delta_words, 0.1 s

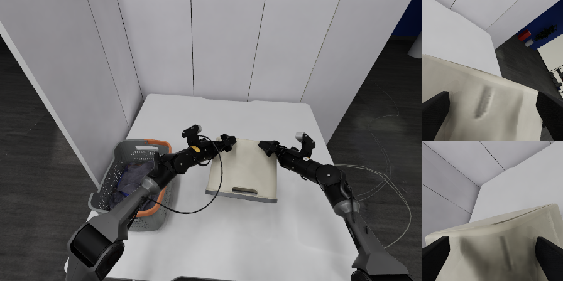R 226 566 518, -49 37 79, 71 69 12, 100. L 51 555 530, 64 35 68, 66 -71 -26, 100. Camera 938, 2 71 70, 100 -3 0

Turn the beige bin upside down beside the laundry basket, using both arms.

R left 36 down 6 near 64 tipnear 8 ccw 6 tipleft 4 close 1 L right 27 down 14 near 67 tipnear 8 cw 4 tipright 1
